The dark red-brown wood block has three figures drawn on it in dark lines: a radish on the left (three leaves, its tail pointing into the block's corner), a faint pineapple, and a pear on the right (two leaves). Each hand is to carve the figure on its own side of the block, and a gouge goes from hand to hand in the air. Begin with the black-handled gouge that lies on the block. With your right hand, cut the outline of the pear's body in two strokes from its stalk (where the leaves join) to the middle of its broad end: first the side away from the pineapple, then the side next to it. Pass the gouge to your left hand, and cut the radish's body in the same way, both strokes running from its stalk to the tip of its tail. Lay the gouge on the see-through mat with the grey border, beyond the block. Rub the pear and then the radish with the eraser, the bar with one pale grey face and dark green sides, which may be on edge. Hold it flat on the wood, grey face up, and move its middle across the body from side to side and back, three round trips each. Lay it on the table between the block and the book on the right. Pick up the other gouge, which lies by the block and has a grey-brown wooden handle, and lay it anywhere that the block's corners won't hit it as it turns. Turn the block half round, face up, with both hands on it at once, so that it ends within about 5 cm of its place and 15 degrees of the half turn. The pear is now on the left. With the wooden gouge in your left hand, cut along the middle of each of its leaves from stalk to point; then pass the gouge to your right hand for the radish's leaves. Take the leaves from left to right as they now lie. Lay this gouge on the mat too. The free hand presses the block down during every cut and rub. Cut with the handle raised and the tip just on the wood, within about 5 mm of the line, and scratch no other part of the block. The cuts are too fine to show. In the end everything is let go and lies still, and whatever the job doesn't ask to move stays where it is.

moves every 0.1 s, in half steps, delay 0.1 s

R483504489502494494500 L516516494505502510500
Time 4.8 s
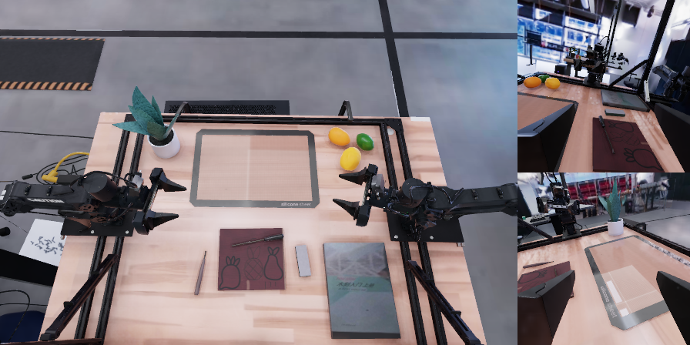C564 R555710340406517531533514593080 L450698324599495490490477403080

R465508477503488488500 L535530487510504521500
R438512460506478480500 L558556476517508537500
R418516450508472472500 L576574470522510547500
R401524439509466468500 L582594469524512551500
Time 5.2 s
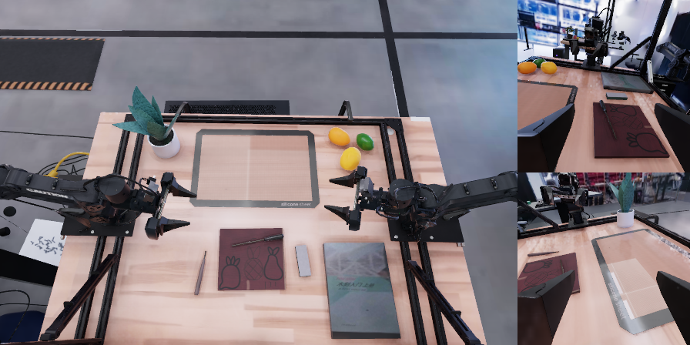C564 R546713335406527522525508596080 L458706321598516487489483402080

R395536435508462465500 L582610469524512551500
R396548433507462467500 L568608472521512545500
R399556435504462467500 L558594476520512536500
R415552443504468472500 L540566485513508525500
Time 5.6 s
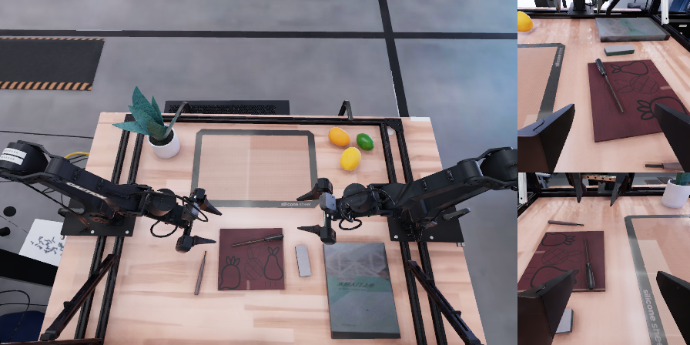C564 R525721322413549500500500600080 L472728315585551484485494401080

R428544454502472478500 L526544488508506517500
R452534467501480484500 L512520496505502508500
R467522481502488489500 L504506498
R485510490500494496500
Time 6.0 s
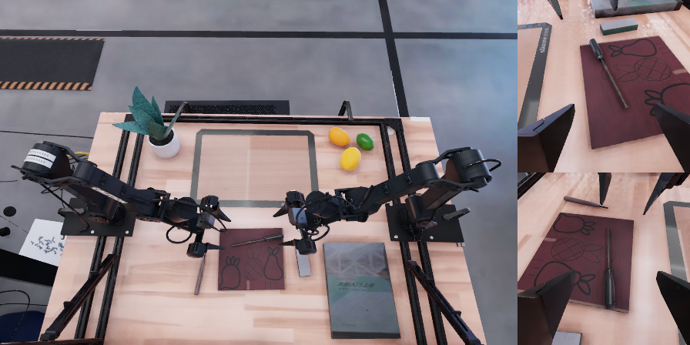C564 R512730314422562487483500598080 L477736313578560484482498402080

R493502496
hold
hold
hold
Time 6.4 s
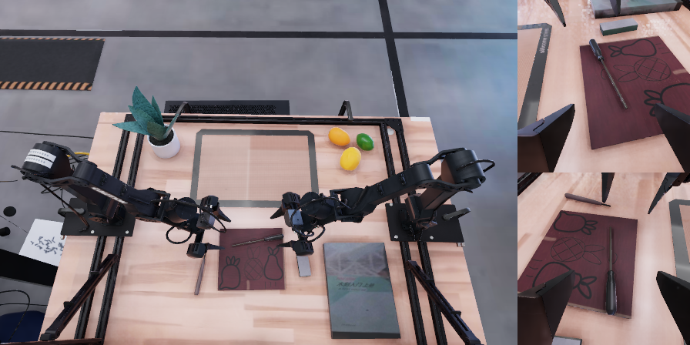C564 R511731314423563486481500598080 L477736313578560484482498402080

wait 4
R498520499501500498480 L503512502500500500463
R497538498499500497480 L502528504500500500463
R494550498499500497462 L504538505501500498460
R493556496499498497473 L505542503501498498460
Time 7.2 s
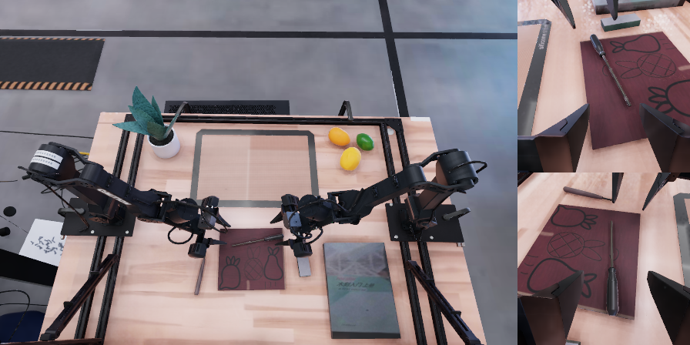C564 R510735313424563486481500598056 L477740314578560485482498402044

R495544497501498498480 L503532502500498500462
R497526498500498500493 L502520501500500500478
R496514500 L500514500
R496514500 L499510502
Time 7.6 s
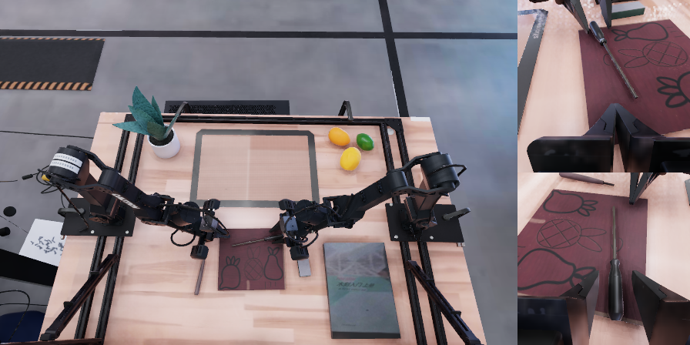C564 R509743313425564485480500598031 L478745314579560485482499402000

R496512500 L497510501
R496512500 L499508502
R497506501500500500469 L497508501
R498502499500500500469 L497510501
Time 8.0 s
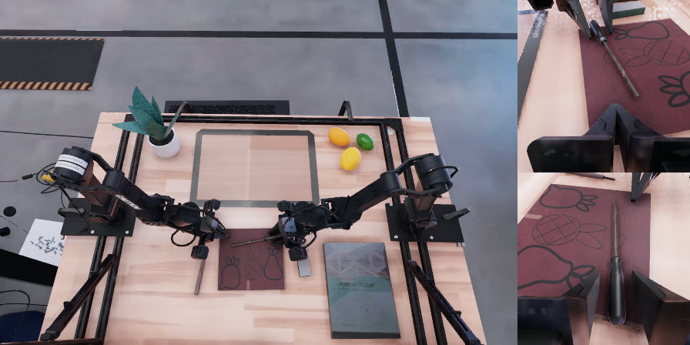C564 R508745312425564484480500598024 L478746314580559485482499402000

R500502500500502500482 L496510502
R500500500500500500486 L496508500
R499498502500500500487 L494508501
R500500500500500500487 L496508500
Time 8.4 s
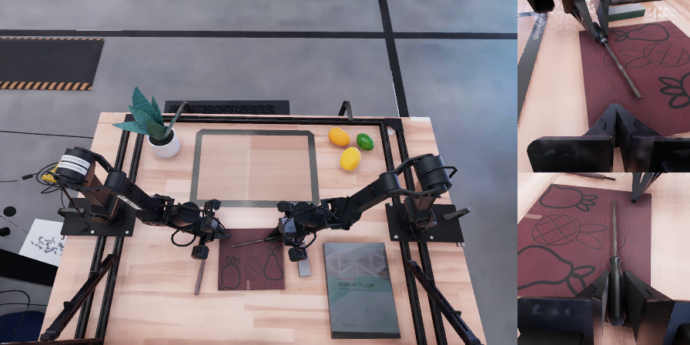C564 R508746312425564484480500598014 L478746314580558485482499402000

L494508501
L494508501
L497506501
L494508501
L494508501
R502478501 L496508502
R504456500 L496506500
R528438504509490482490 L496508500
R555432507515478465490 L494508501
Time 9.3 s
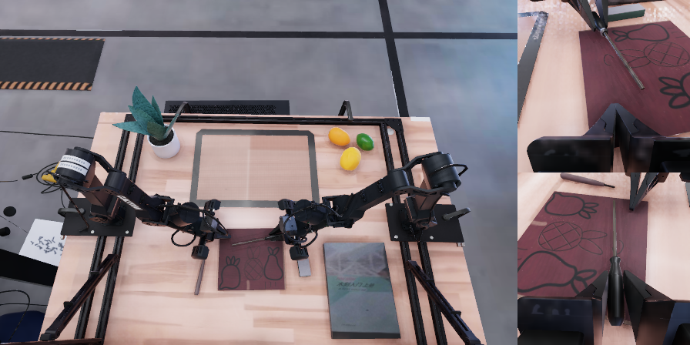C564 R509740313426565485480500598014 L478746314580558485482499402000

R576432508522468447490 L497506501
R584434506526462438490 L496508502
R573438501523466441490 L494508501
R560446498522468447490 L496506502
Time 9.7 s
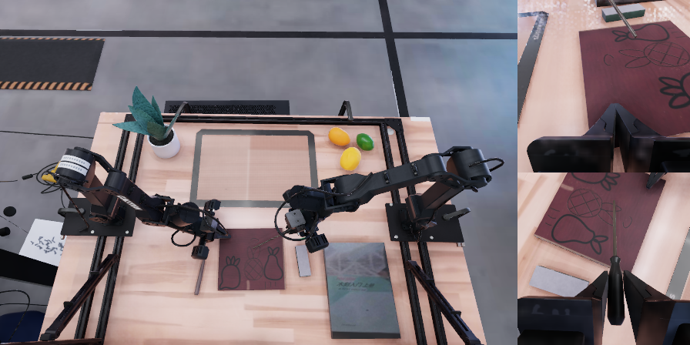C564 R523726314458589483458497591014 L478746314580558485482499402000

R537472498515478465490 L494508501
R523494498510488478490 L496508500
R507516497504494491490 L496506500
R501526498 L496506502
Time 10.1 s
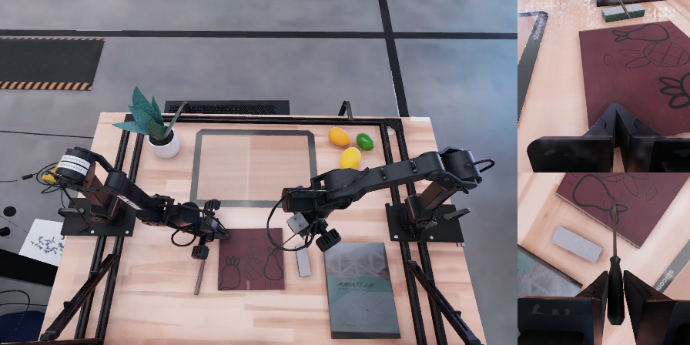C564 R530722313482598488446500584014 L478746314580558485482499402000

R500520500 L496508500
R500506500 L496508500
L496506502
L494508501
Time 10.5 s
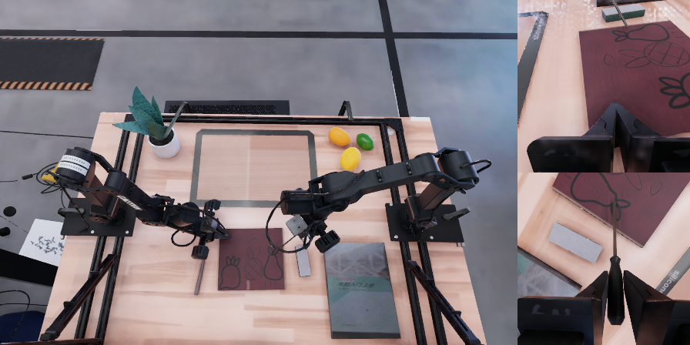C564 R530725313482598488445500584014 L478746314580558485482499402000

L496506500
L496506500
L496506502
L497506501
R500510500499498502490 L496508500
R497522501 L494508501
R499522502 L496506500
R500512500 L494508501
R502506501 L496506502
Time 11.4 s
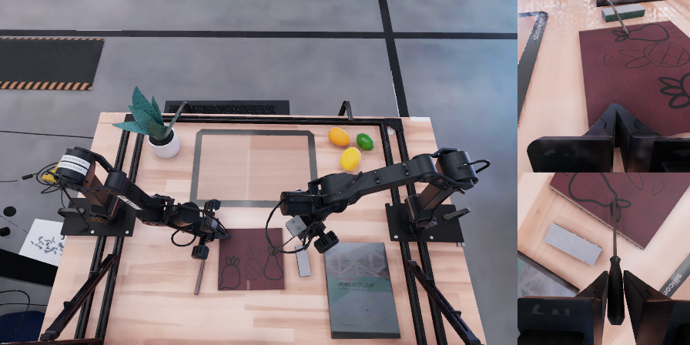C564 R529728313481597488445500583014 L478746314580558485482499402000

R503504499502498497490 L497506501
R507502497 L494508501
R511502498502500497490 L497506501
R514504493 L496508500
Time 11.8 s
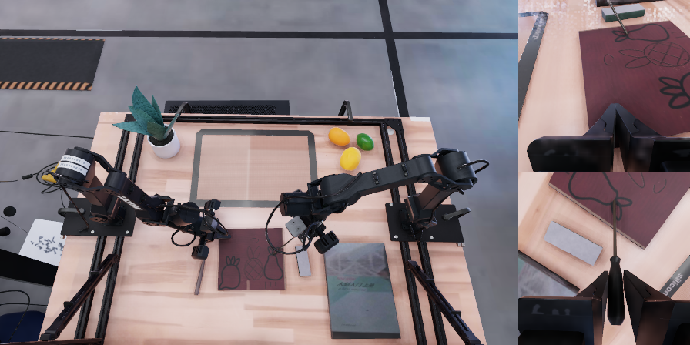C564 R530728313482598488444500583014 L478746314580558485482499402000

R515502491500500496490 L494508501
R513502487 L496506502
R509502487 L496506502
R505502484502500497490 L496508500
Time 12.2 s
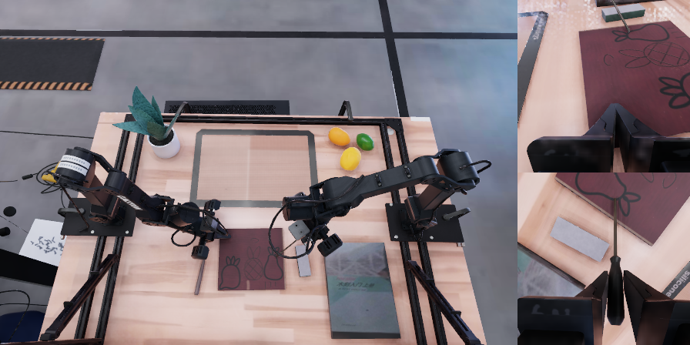C564 R532728311484598489444501583014 L478746314580558485482499402000

R505502484 L496506500
R504500483 L494506501
R504500483501500498490 L494508501
R505502484 L496506500
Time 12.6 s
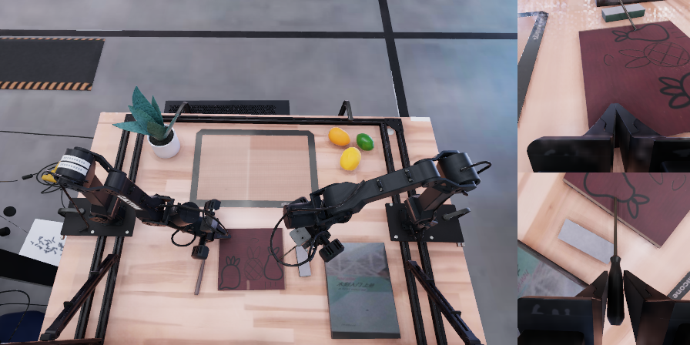C564 R533728308486598490444500583014 L478746314580558485482499402000

R505502484502500497490 L494508501
R509502487 L497506501
R510500485502500497490 L494508501
R511504486 L494508501
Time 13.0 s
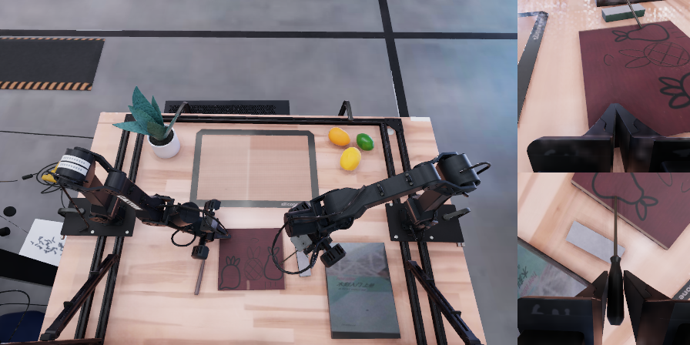C564 R534728305487599491444500583014 L478746314580558485482499402000

R511502486 L496506502
R511502486502502497490 L494508501
R511502486 L494508501
R507502485 L497506501
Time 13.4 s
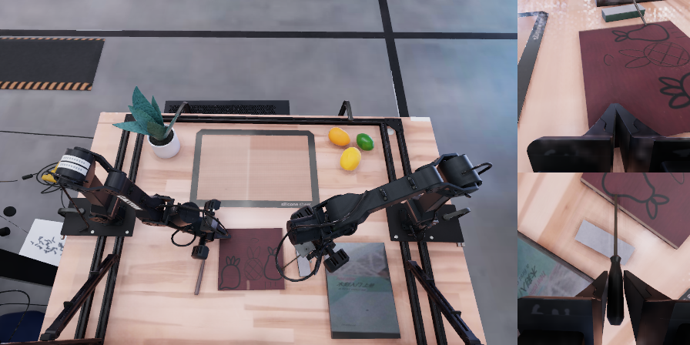C564 R536728302488599492444500583014 L478746314580558485482499402000

R504502486499500497490 L494508501
R503502485 L494508501
R498500485502500497490 L496506500
R497502486 L494508501
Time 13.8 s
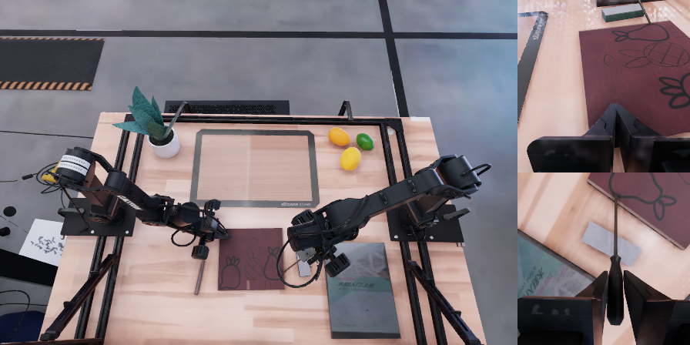C564 R536728299490599492444501583014 L478746314580558485482499402000

R495502485 L494508501
R493502488501500498490 L497506501
R489500491 L494508501
R488500492502500497490 L496506502
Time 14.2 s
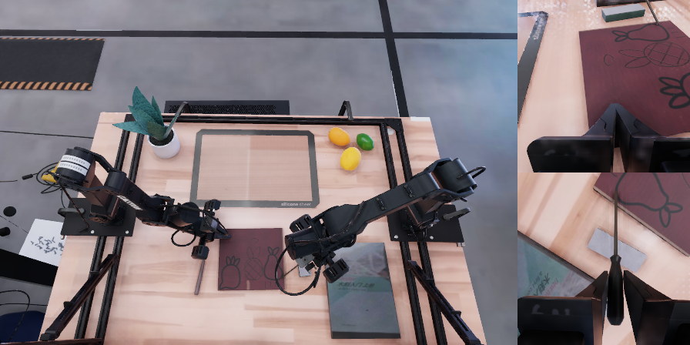C564 R535728296491599493444501583014 L478746314580558485482499402000

R487500494 L496508500
R487502499 L496508500
R485500497 L496506502
R484500499502500497490 L496506500
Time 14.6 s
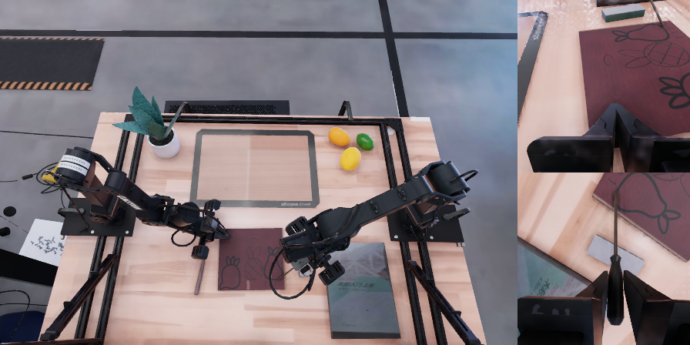C564 R532728295492600494444501583014 L478746314580558485482499402000

R487502501 L496508500
R493494500 L497506501
R498490499 L494506501
R500486512 L494508501
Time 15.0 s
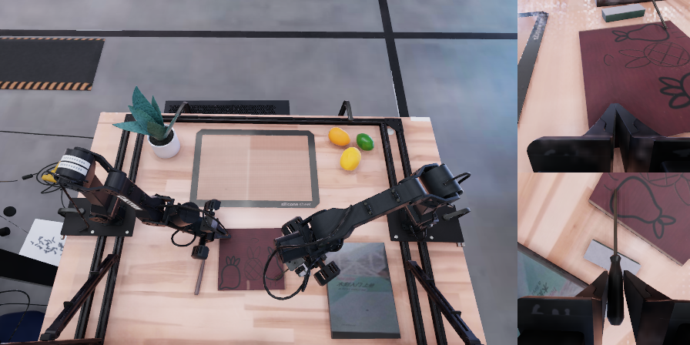C564 R530728295494600495445501583014 L478746314580558485482499402000

R500486522 L496508502
R499490547 L496506500
R498494563 L494508501
R497502572 L494508501
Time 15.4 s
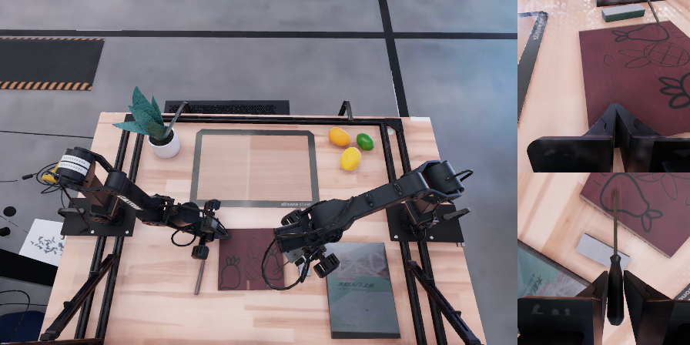C564 R530725301494600495445501583014 L478746314580558485482499402000

R497506567 L496506500
R500508545 L496508500
R501508524 L494508501
R500506507 L494506501
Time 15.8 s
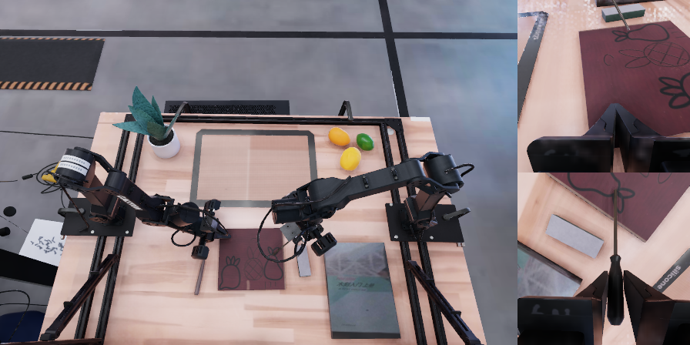C564 R530726313494600495444501583014 L478746314580558485482499402000

L496506500
L496508502
L496508500
L494506501
L494508501
L494508501
L496508500
L497506501
R501504498498500503490 L496506500
R501508498 L494508501
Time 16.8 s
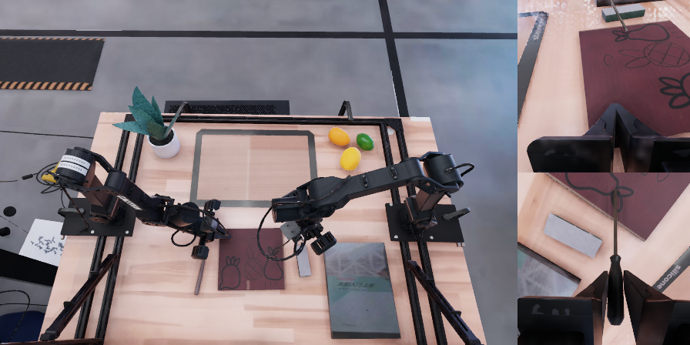C564 R530727313494600495445501583014 L478746314580558485482499402000

R501510498 L494508501
R500508500 L496506502
R500504500503500499490 L494508501
R500504500504500498490 L496508500
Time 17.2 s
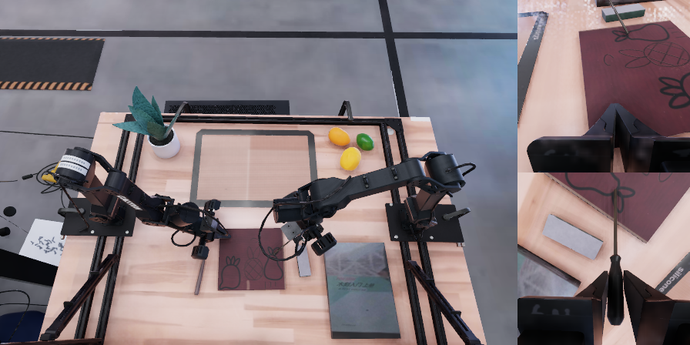C564 R530728313492600494445501583014 L478746314580558485482499402000

R494502501 L496508500
R489500502502500497490 L496506500
R486500500 L494506501
R487500494 L496506500
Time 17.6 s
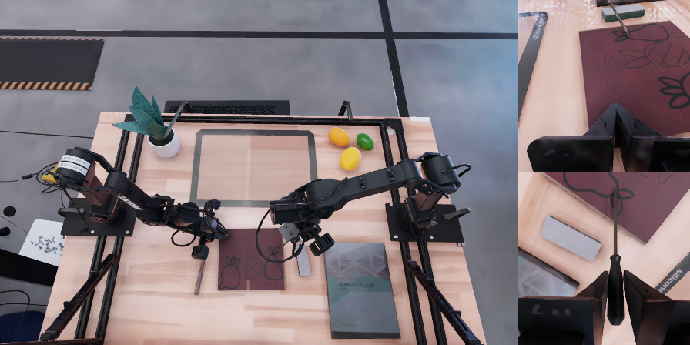C564 R528728313494600496444500583014 L478746314580558485482499402000

R491500492501502498490 L496508502
R494502491 L496508502
R498502489502500497490 L496506500
R499502487 L496506500
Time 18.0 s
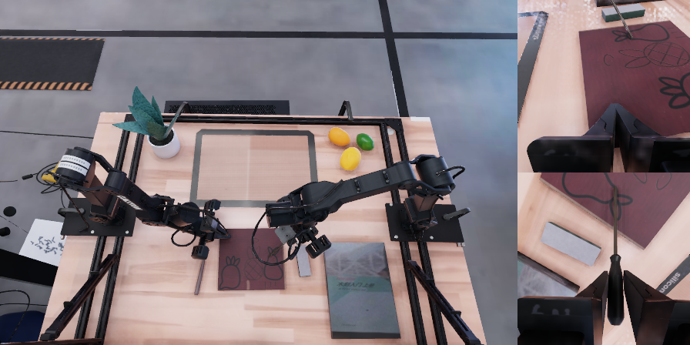C564 R526728312495600496445500583014 L478746314580558485482499402000

R498500485 L494508501
R498500485501500498490 L494508501
R495500485 L496506500
R493500486502500497490 L494508501
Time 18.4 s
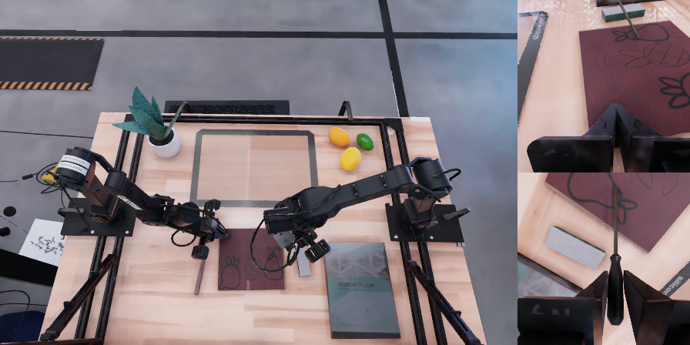C564 R526728309496600498444500583014 L478746314580558485482499402000

R494500484 L494508501
R494500484 L494508501
R493500486501502498490 L494508501
R494500484 L496506500
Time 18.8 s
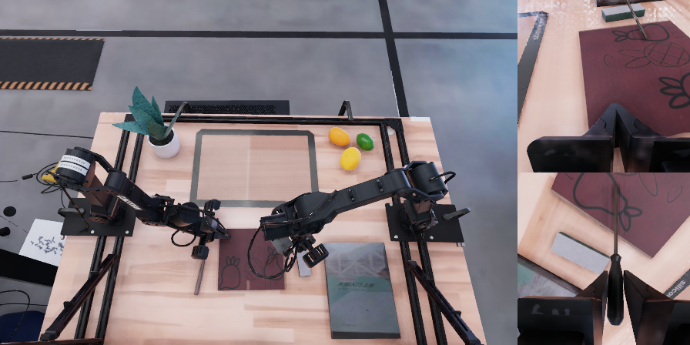C564 R524728306498600498444500583014 L478746314580558485482499402000

R495500485502500497490 L494508501
R497500486 L494508501
R497500486 L496506502
R498500485501500498490 L494508501
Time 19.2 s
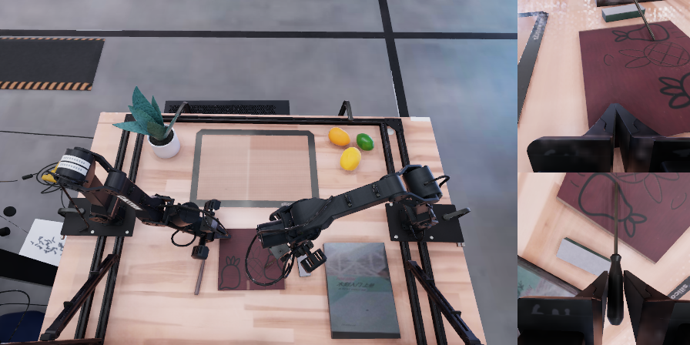C564 R523728303499600500444500583014 L478746314580558485482499402000

R499500483 L494508501
R501502484502500497490 L496506500
R502500482 L497506501
R503500485 L494508501
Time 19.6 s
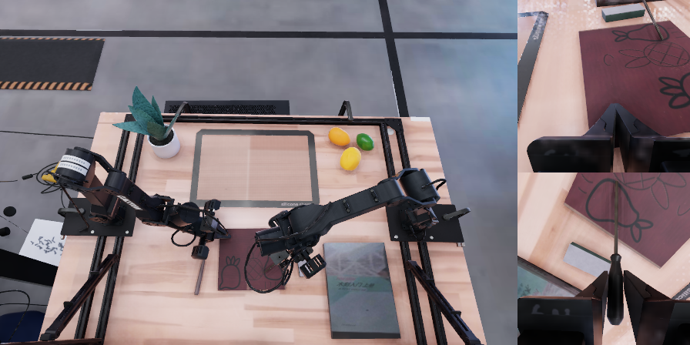C564 R523728300501600500444500583014 L478746314580558485482499402000

R504500486502500497490 L494508501
R506500490 L496506500
R509500489 L494508501
R511502490501500498490 L496508502
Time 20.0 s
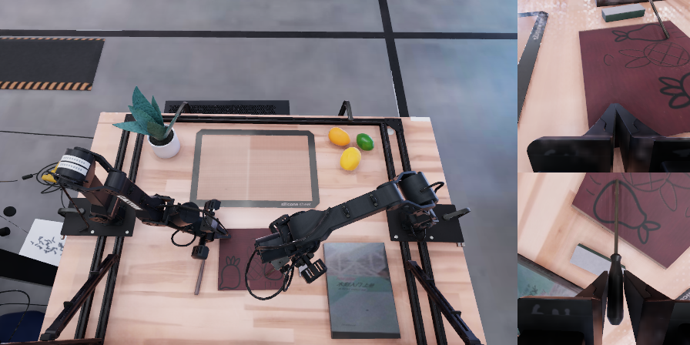C564 R524728297502600501444500583014 L478746314580558485482499402000

R514502490 L497506501
R514502493502500497490 L494508501
R515502495 L494508501
R517500496 L496506502
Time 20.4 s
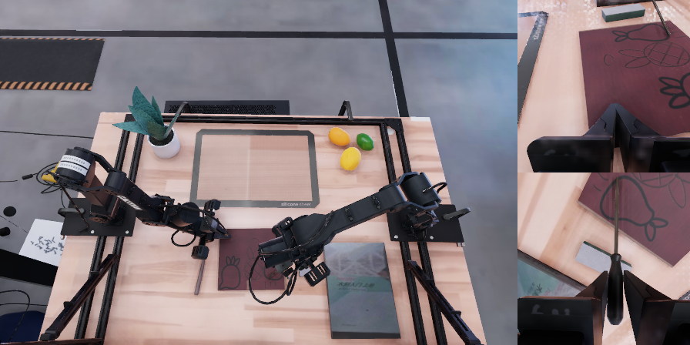C564 R526728296503600502444500583014 L478746314580558485482499402000

R518502497502502497490 L494508501
R517500499 L496508500
R515500498 L496506500
R514502500502500497490 L494508501
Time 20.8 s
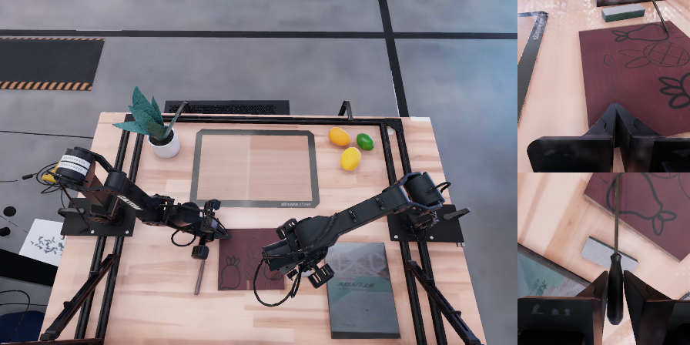C564 R529729295504600503445500583014 L478746314580558485482499402000

R507496500 L496506500
R503488499 L496506502
R500480500 L496506502
R501476498 L497506501
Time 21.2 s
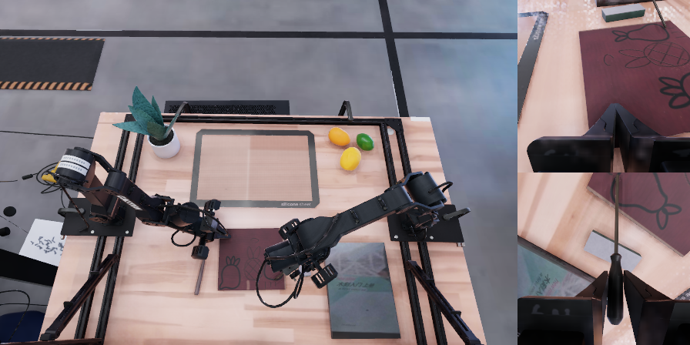C564 R531727295506600504445500583014 L478746314580558485482499402000

R502484501 L494508501
R500494500 L497506501
L494508501
L494508501
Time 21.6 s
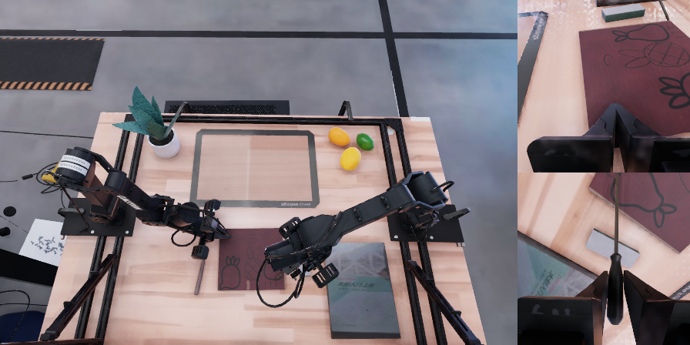C564 R531725295506600504445500583014 L478746314580558485482499402000

L496508500
L494508501
L496506500
L494508501
L494508501
L496508500
R502480501 L490486501
R500460500 L486462503
R498464506504486512490 L485438505504504498514
R498476511508474524490 L491420503508508491505
R491498518513460539490 L503436502524524477505
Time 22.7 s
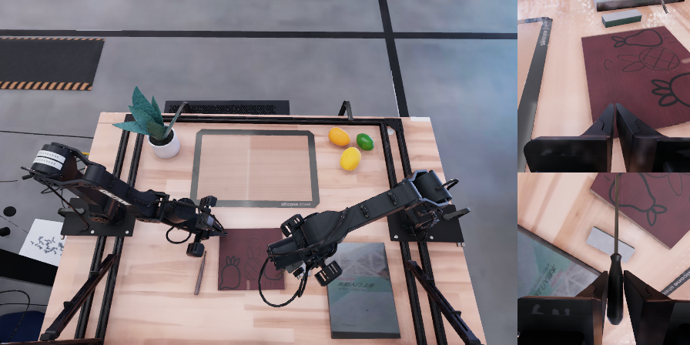C564 R531719296501600505441496581014 L475739315579559485481501402005

R486508522515452547490 L515454503539538465500
R479512525517448551490 L522466502548546459506
R474512522516448549490 L523468501548546459506
R470508521516450549490 L523470501548546459507
